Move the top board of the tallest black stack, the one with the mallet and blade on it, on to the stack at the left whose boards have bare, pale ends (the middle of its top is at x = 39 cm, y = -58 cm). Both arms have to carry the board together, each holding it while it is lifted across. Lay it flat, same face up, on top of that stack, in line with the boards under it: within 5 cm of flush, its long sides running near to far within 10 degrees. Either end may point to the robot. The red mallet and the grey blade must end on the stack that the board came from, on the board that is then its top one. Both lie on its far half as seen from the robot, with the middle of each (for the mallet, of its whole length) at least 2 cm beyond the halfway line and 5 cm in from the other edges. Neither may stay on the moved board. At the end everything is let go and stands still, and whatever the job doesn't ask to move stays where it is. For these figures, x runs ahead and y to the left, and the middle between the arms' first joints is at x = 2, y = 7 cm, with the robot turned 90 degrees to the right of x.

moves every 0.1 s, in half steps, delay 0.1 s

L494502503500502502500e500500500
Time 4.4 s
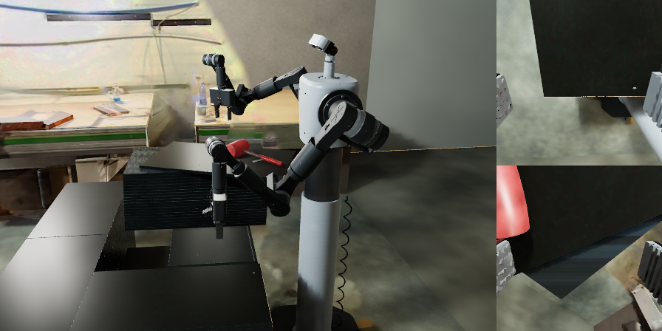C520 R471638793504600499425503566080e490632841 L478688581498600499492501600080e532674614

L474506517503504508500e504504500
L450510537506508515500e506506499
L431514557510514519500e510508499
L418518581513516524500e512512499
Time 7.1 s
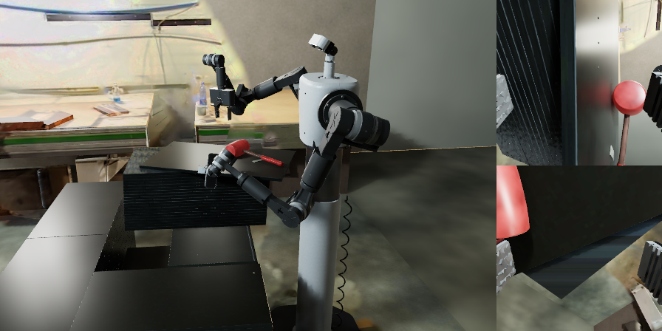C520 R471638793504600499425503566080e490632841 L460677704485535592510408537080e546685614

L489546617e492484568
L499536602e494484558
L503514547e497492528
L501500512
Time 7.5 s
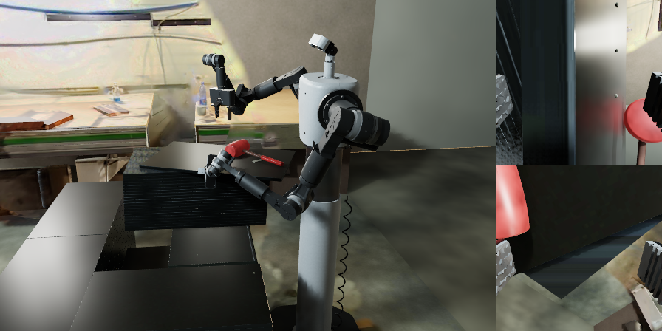C520 R471638793504600499425503566080e490632841 L458684722485535592509407536080e545683623

hold
hold
hold
L500500500500502500460
L500500500500502500460
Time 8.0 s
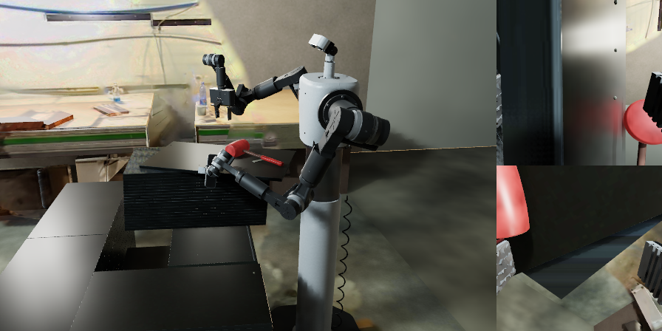C520 R471638793504600499425503566080e490632841 L458685723485535593509407536072e545683624

L500500500500500500460
L500500500500500500460
L500502500500500500466
L500500500500500502467
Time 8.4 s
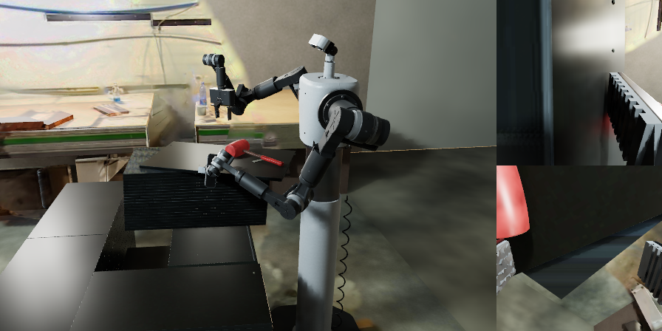C520 R471638793504600499425503566080e490632841 L458684723485535593509407536034e545683624

L500500500500500502467
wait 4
L499500490
L498500478
L499500472500498500490e490506443
L497502470e486506428
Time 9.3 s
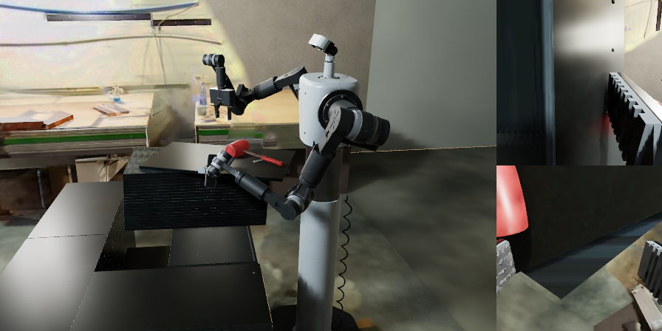C520 R471638793504600499425503566080e490632841 L458684721485534593509407535034e545683622

L498508464498498500490
L496504465498496500490
L497502470e492502443
L497504470500496502490e487498434
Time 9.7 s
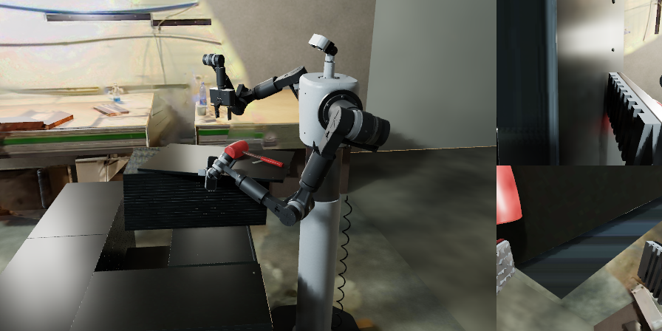C520 R471638793504600499425503566080e490632841 L458684716484534593507407535034e544685612

L496508463
L496504465
L496502467498496500490
L496502467e500500460
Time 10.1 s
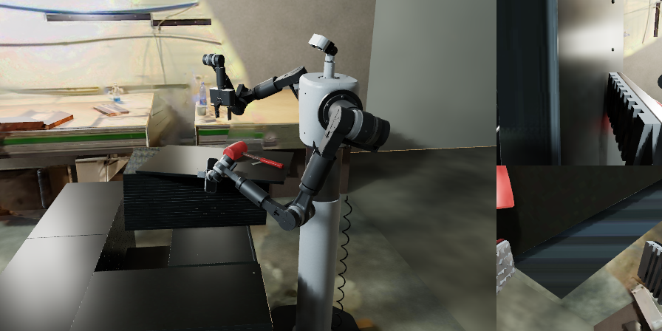C520 R471638793504600499425503566080e490632841 L458684710482534592507407536034e543685602

L497502473e496498459
L497504472498498500490
L497502472
L496502467500496502490
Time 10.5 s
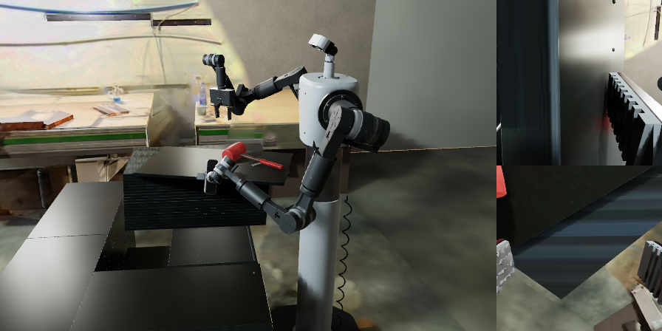C520 R471638793504600499425503566080e490632841 L457684704481534592506407536034e543685597

L496502467
L498504468
L497502473500498500490
L497502475
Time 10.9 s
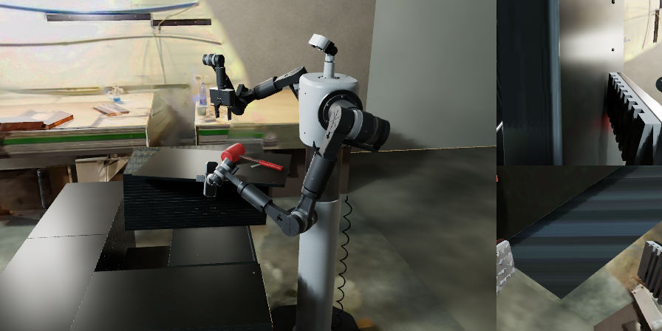C520 R471638793504600499425503566080e490632841 L457684698479534592506407536034e545685593

L495502471500496500490
L496500467
L497502470e505498472
L495502471498496500490
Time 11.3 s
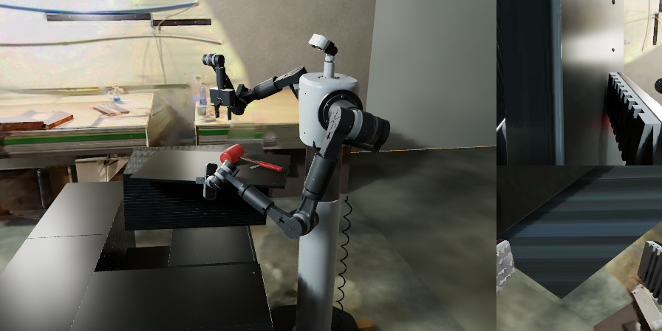C520 R471638793504600499425503566080e490632841 L457684693477534591505407536034e546686590

L495502473
L498502486
L498502486
L498500482
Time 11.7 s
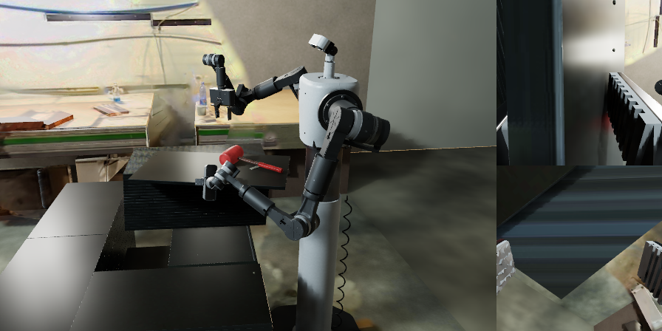C520 R471638793504600499425503566080e490632841 L456685689476534591505407536034e547686586

L496502479
L496500481500498500490
L496500483
L498500484
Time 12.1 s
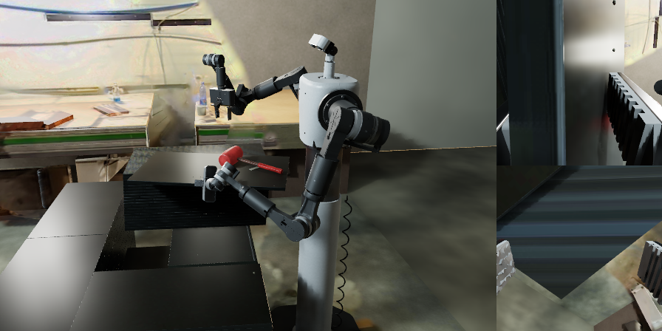C520 R471638793504600499425503566080e490632841 L456685686476534591504407536034e548686584

L498502486
L497502488500498502490
L497500488
L497502490
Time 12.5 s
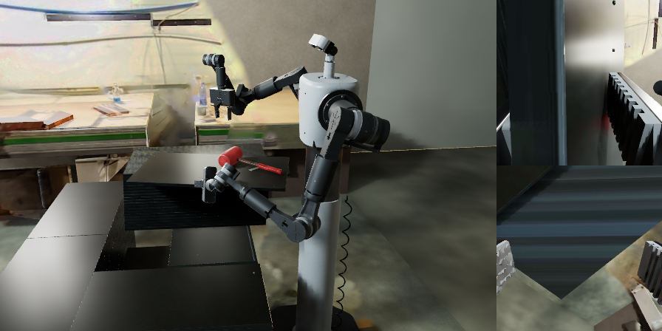C520 R471638793504600499425503566080e490632841 L456685684475534591504407536034e548686583

L497500490
L499500492
L497500494
L497500494500498500490
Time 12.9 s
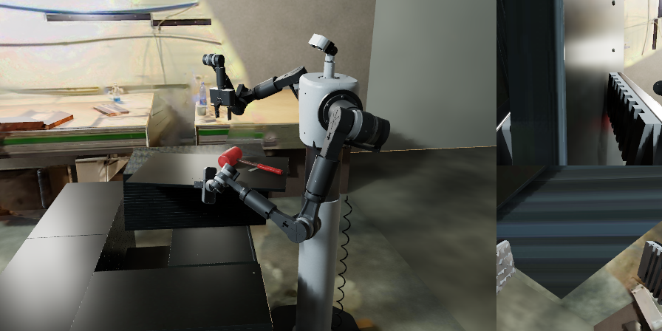C520 R471638793504600499425503566080e490632841 L456685683475534591505407536034e549686582

L499500492
L499500492
L497500492e498496486
L497500494e498496486
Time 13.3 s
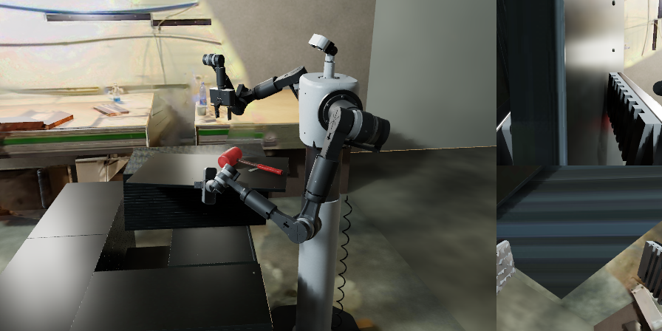C520 R471638793504600499425503566080e490632841 L456685681475534591504407536034e549686581

L499502492
L499500494
L499500494
L499500494
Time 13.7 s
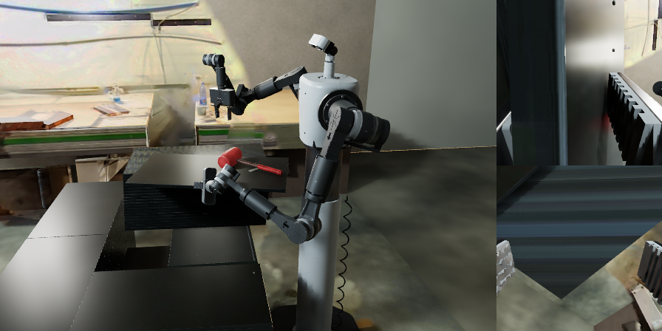C520 R471638793504600499425503566080e490632841 L456685681475534591504407536034e549685580

L497500492
L497500492
L498500496
hold
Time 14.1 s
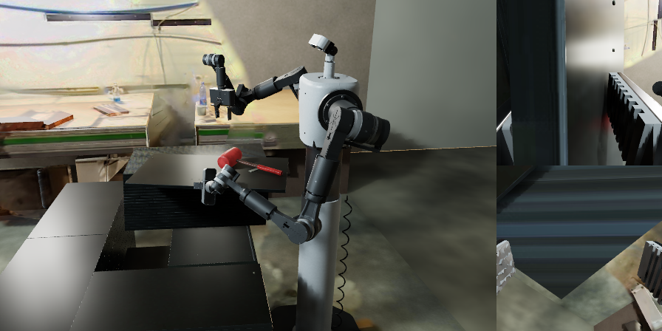C520 R471638793504600499425503566080e490632841 L456685680475534591504407536034e549685579

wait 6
R500500498e500500498
R499500490500502500500e496498496
R498498480500506502500e493494491
R498498468500508502500e490492485
R499496458498508502500e488488481
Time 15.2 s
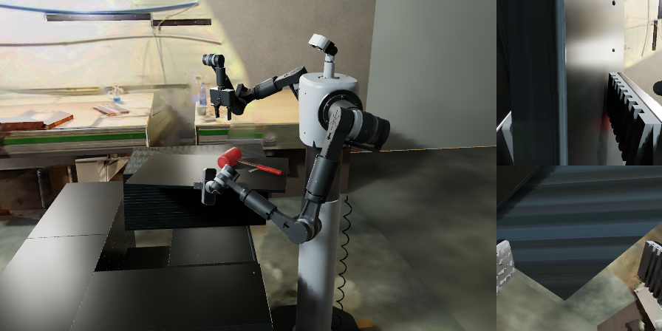C520 R471638790503600500427503568080e489631840 L456685680474534591504407536034e549685579

R500496450498510504500e485484476
R500496442500512504500e483482472
R503494434500514504500e481478468
R506494428498516504500e480474464
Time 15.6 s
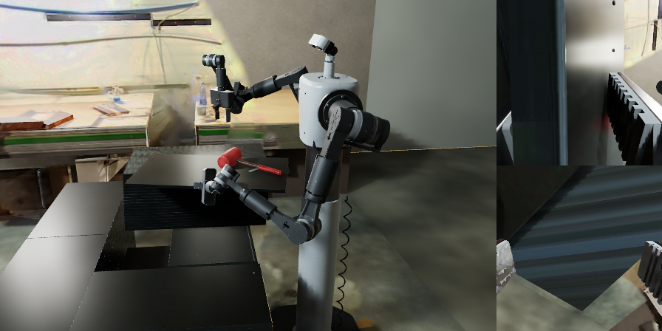C520 R471638779501600498434502575080e486628835 L456685680474534591504407536034e549685579

R508494426500518504500e480472464
R513494423500520504500e480466460
R517494417499520506500e479462457
R521498420499520506500e481460456
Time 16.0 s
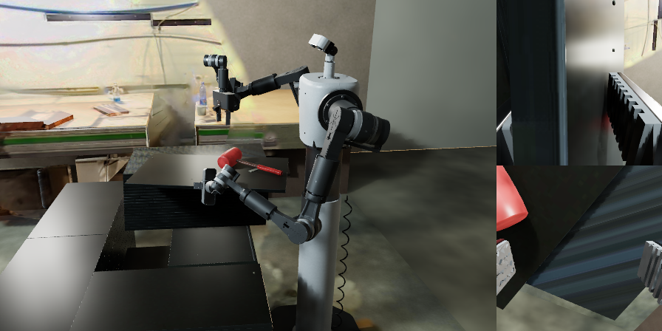C520 R473637763497600497447501585080e482622827 L456685680474534591504407536034e549685579

R525500422499522506500e483458454
R529502421501524506500e483454452
R531504423501524506500e483450450
R532506429501524506500e487448452
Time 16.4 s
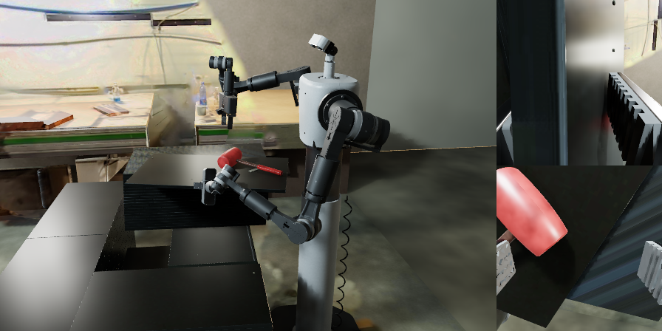C520 R478638746493600498465500594080e479613818 L456685680474534591504407536034e549685579

R535510436503526506500e489446453
R534514443503528508500e491446453
R534518447503528508500e495444453
R533520455503526508500e497442453
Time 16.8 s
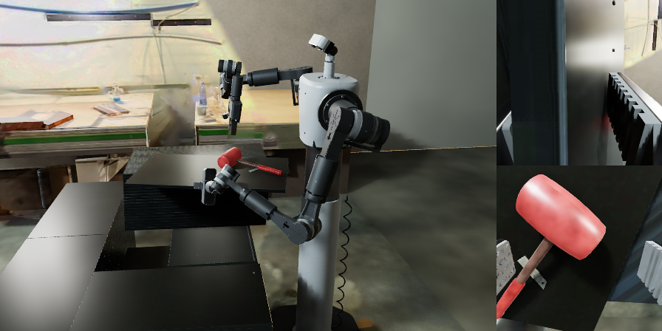C520 R486641733488599501487498599080e477603808 L456685680474534591504407536034e549685579

R530522461503526510500e499442456
R528524469505528511500e503444456
R525524477505528511500e505446456
R520524482503526512500e506448462
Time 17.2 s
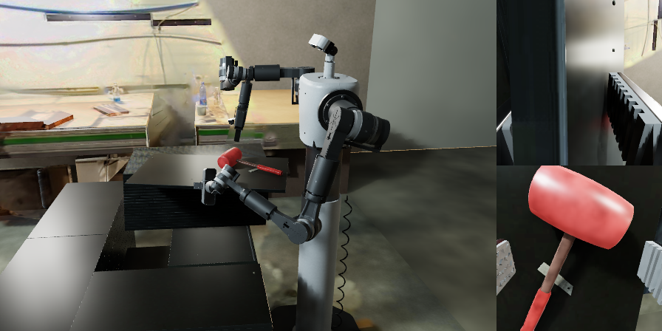C520 R492646725482598506509496599080e477592800 L456685680474534591504407536034e549685579

R516524486503524512500e508452465
R511522491503524512500e510456467
R507520495501522512500e509458471
R504518498501520510500e509462475
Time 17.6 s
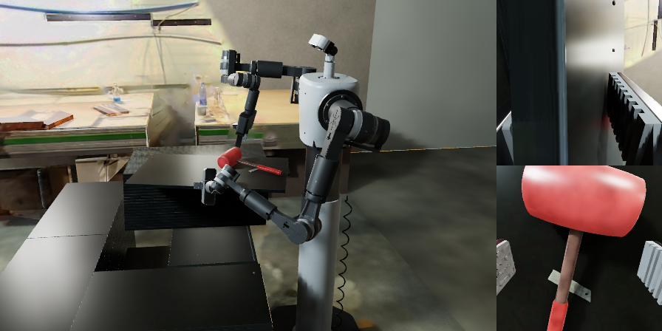C520 R495651723475596511529497596080e478582793 L456685680474534591504407536034e549685579

R502516500501518508500e509468477
R502514500501514508500e508472481
R500510502501512508500e508478485 L498500498
R500508502501508506500e505484489 L498502498
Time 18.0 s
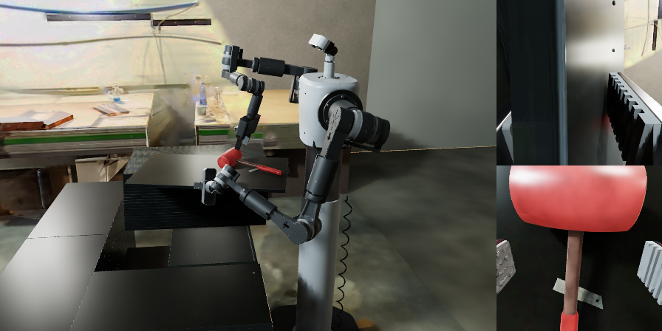C520 R495654723471594515542499591080e480576789 L456685680474534591504407536034e549685579

R500504502e503490494
Re502494498
hold
hold
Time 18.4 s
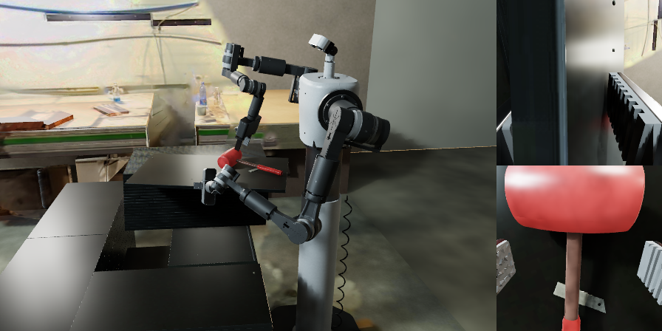C520 R495655723469594516544499590080e481575787 L456685680474534591504407536034e549685579

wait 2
R496542496500504500500e495526493
R495616491e488572479
R505634494e489582477
R510574501e493546487
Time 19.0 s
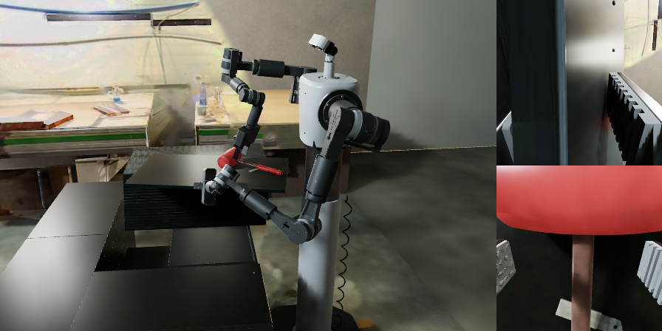C520 R494669722469594516546500589080e480580785 L456685680474534591504407536034e549685579

R508518503
hold
hold
hold
R496502502500500500487
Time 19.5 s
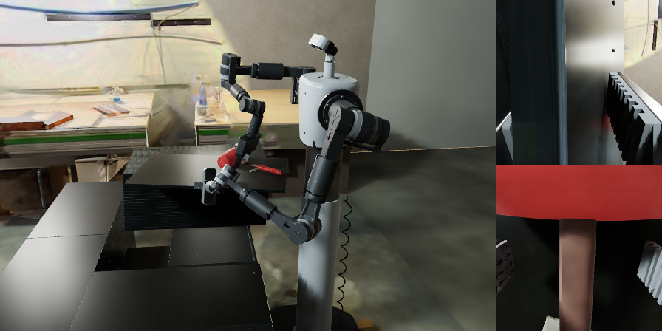C520 R495675722470594517545499589080e479586784 L456685680474534591504407536034e549685579

R491504505500500500487
R485506506500502500472
R481508508500502500475
R483506508500500500464
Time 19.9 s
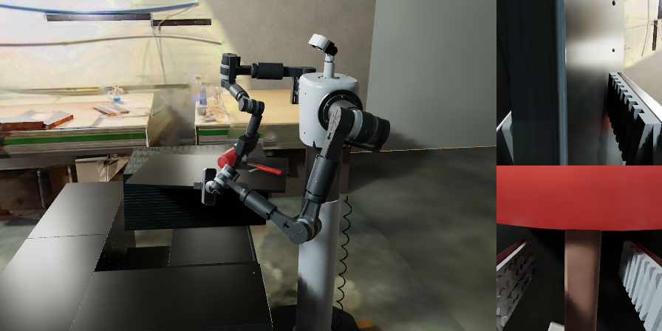C520 R493675722469594516546499589051e479586784 L456685680474534591504407536034e549685579

R487504509500500500471
R494502503500500500468
R498502502500500500477
R498500504500500500483
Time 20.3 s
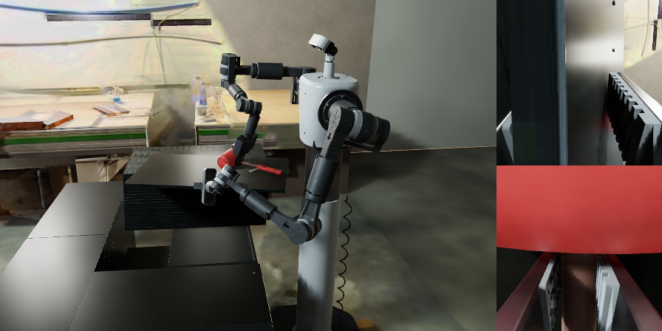C520 R491676723469594516546499589017e478586786 L456685680474534591504407536034e549685579

R500498502500500500483
R500498500500500500483
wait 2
R500498500
R498496500
R498490500
R500484500
R500464500e506464503
R498446500e508452505
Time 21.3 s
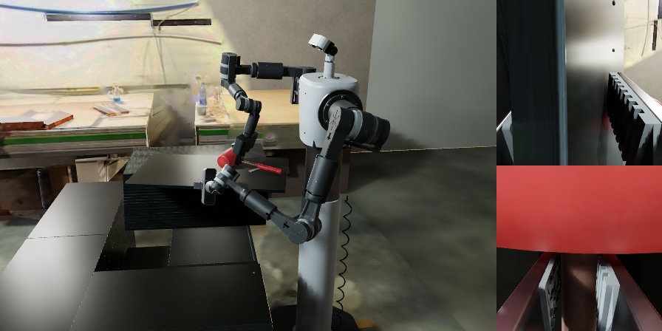C520 R492674723470594516546499589017e479584787 L456685680474534591504407536034e549685579

R496446500
R496456500
R498476498
R498492498
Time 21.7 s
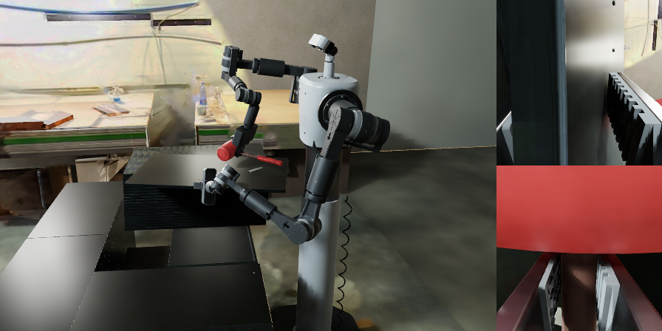C520 R491665723470594516546499589017e480577788 L456685680474534591504407536034e549685579

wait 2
R498498500e500500502
R492500499500498498490e499500506
R484502498498496496490e499502512
R474502497498496496490e496504518
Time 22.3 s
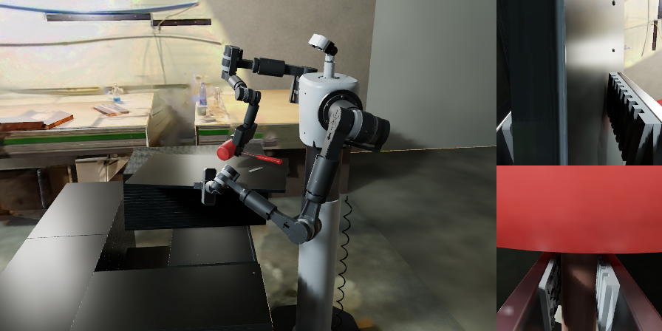C520 R491664723471594516544499590017e480577789 L456685679474534591504407536034e549685579

R464502498498496496490e496508522
R456502497497494494490e495508528
R446502498497492492490e496508534
R437504503497492492490e496510536
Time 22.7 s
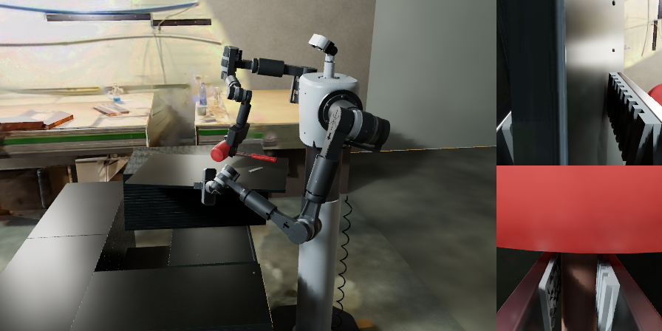C520 R483665722474596513539498592017e479578794 L456685679474534591504407536034e549685579

R431504506495490493490e496512540
R424504512495490493490e497514544
R413504519495490493490e497514546
R407504524494490495490e499514548
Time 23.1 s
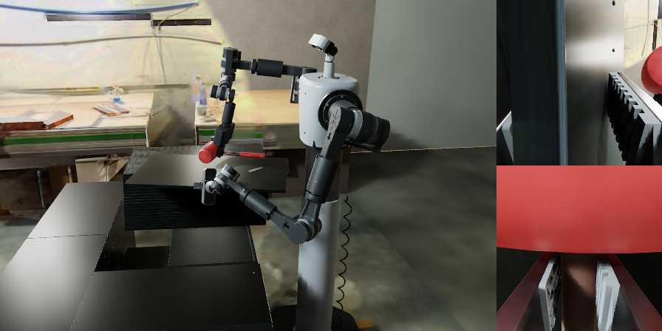C520 R468666723479597508530499595017e478581802 L456685679474534591504407536034e549685579

R402504533494490495490e500516550
R399506543494488497490e502516553
R396508553494488499490e504516555
R394508563494488501490e506514555
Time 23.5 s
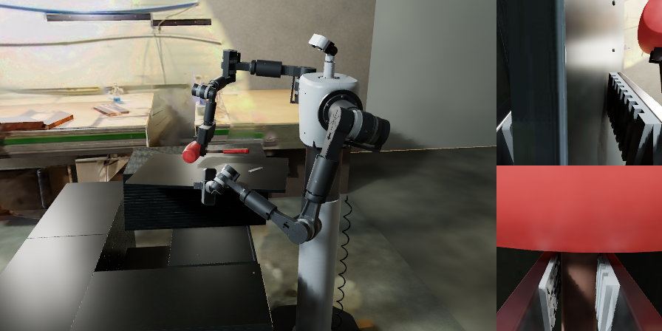C520 R447667730481598502519502598017e478584812 L456685679474534591504407536034e549685579

R391508572496490504490e508516555
R394508583498490504490e508516553
R400508589498488504490e510514551
R403508598497490506490e512514552
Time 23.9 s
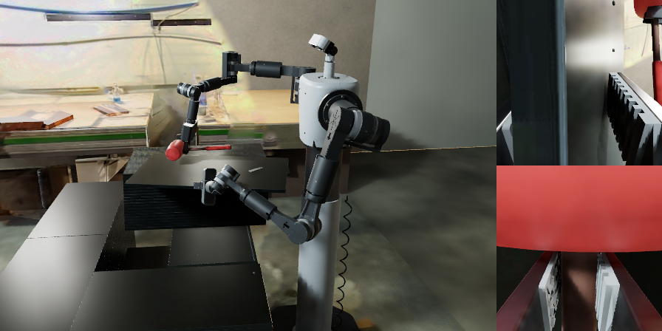C520 R425668745479598497507505600017e480587823 L456685679474534591504407536034e549685579

R408510602499492508490e513514550
R416510605501492508490e513514546
R426510604503492506490e513512542
R432510607503492506490e514512540
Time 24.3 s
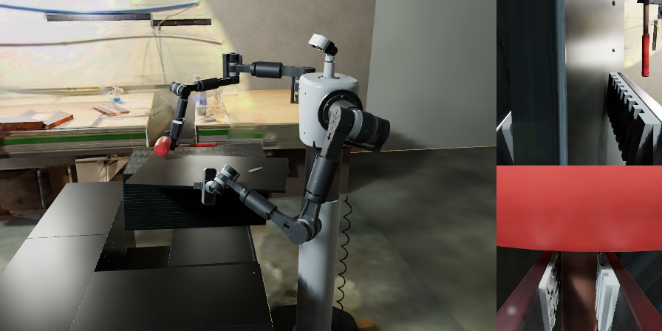C520 R407670765474596495498505600017e482590832 L456685679474534591504407536034e549685579

R440508602503492506490e514510538
R451508597503494506490e512508534
R460508584503496506490e511506529
R467506577506498505490e509506523
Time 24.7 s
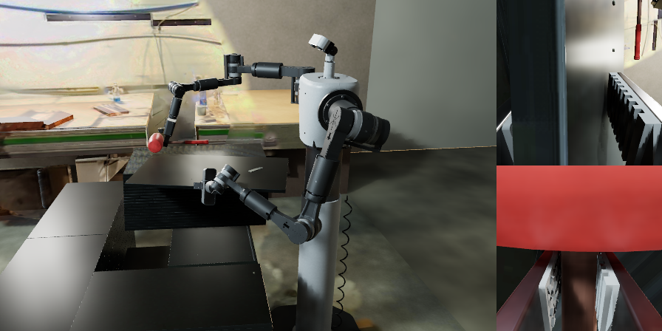C520 R395672785470595495491502600017e485591839 L456685679474534591504407536034e549685579

R475504562504498504490e508506517
R483502544502498502490e506504515
R491502527e503502506
R497500510e502500502
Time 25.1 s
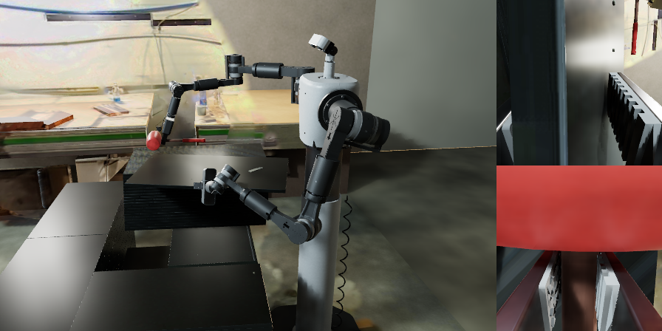C520 R390673796468595497489499599017e486592843 L456685679474534591504407536034e549685579

R500500500
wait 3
R498504500
R500510500
R500518500
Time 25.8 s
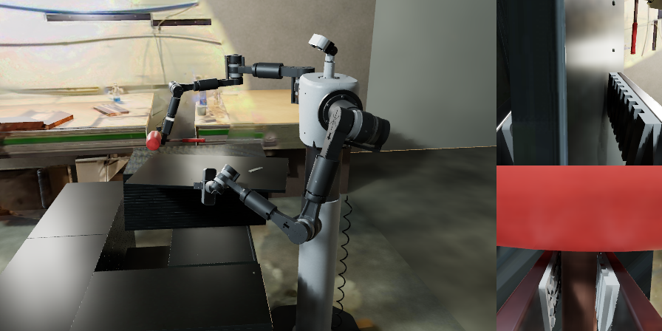C520 R390673797468595497489499599017e486593843 L456685679474534591504407536034e549685579

R500522500
R502524500
R502524500
R500520500
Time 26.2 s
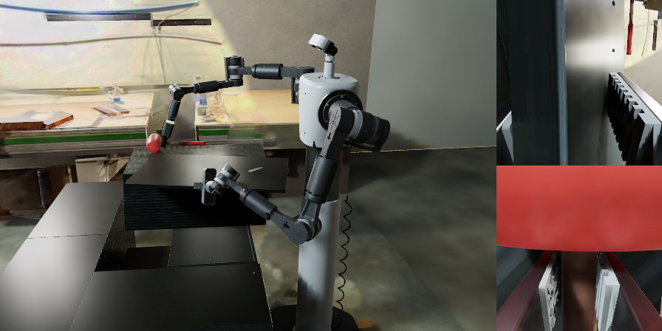C520 R390678797468595497489500599017e486595843 L456685679474534591504407536034e549685579

R500514500
R500512500
R500500500500500500490
R500500500500500500490
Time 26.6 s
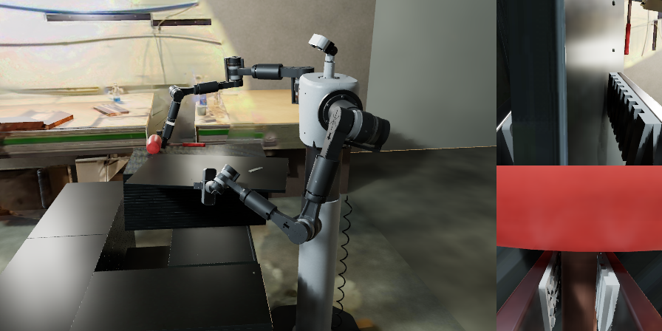C520 R390679797467594497489500599017e486595843 L456685679474534591504407536034e549685579

R494490501
R500492500
R502496500
hold
hold
